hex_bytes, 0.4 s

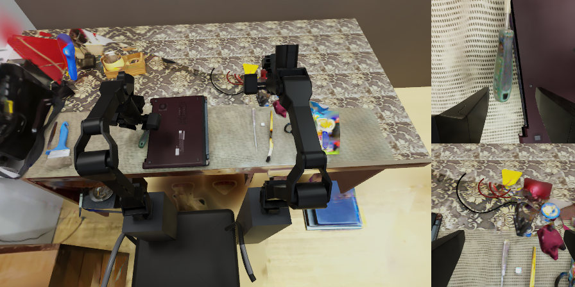R 172 584 555, -5 67 74, 100 1 6, 86. L -299 752 474, 0 100 8, 99 1 -12, 42. Camera 845, -1 88 48, 100 1 0

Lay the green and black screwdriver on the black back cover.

8008008008008008000007C87D38C97E780682E7B7
